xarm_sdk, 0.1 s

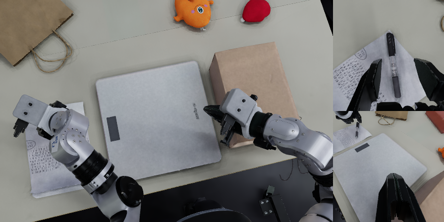R 286 -91 147, 56 65 -51, 75 -66 -1, 0. L 379 265 49, 41 49 -77, 79 -61 3, 49. Camera 141 34 822, 24 -6 -97, -24 -97 0
right.set_servo_cartesian([285.7, -91.2, 147.2, -178.5, -59.2, 47.4])
right.set_gripper_position(0)
left.set_servo_cartesian([378.9, 265.2, 49.0, 177.5, -39.3, 54.3])
left.set_gripper_position(513)

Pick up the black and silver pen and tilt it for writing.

right.set_servo_cartesian([285.8, -91.2, 147.4, -178.5, -59.2, 47.4])
left.set_servo_cartesian([377.8, 266.6, 51.0, 180.4, -40.1, 52.2])
left.set_gripper_position(506)
